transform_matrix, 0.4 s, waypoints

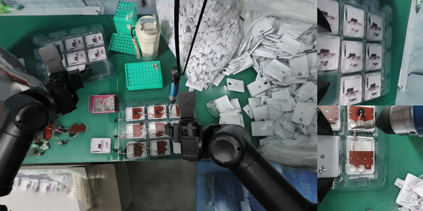R 527 -222 18, 30 2 -95, 6 -100 -1, 71. L 736 167 51, 66 16 -73, 24 -97 0, 82. Camera 413 -138 755, 25 0 -97, 0 -100 0
right matrix: 0.952 0.059 0.299 0.527 0.055 -0.998 0.023 -0.222 0.300 -0.006 -0.954 0.018; gripper: 0.071
left matrix: 0.712 0.237 0.661 0.736 0.173 -0.971 0.162 0.167 0.681 -0.001 -0.733 0.051; gripper: 0.082

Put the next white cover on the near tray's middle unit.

right matrix: 0.952 0.059 0.299 0.527 0.054 -0.998 0.024 -0.221 0.300 -0.006 -0.954 0.018; gripper: 0.084
left matrix: 0.712 0.238 0.661 0.736 0.174 -0.971 0.162 0.167 0.680 -0.001 -0.733 0.051
